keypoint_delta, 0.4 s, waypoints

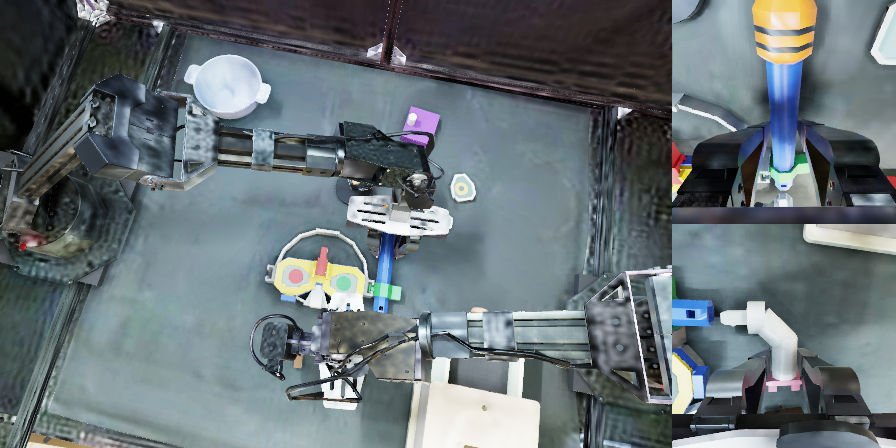R 30 692 -19, 9 99 -12, -9 -11 -99, 21. L 90 706 148, -4 96 -27, 99 0 -14, 21. Camera 727, 1 96 27, 100 -1 0

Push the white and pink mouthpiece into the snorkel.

R500514504505498479508503521 L500502501478500503519499497
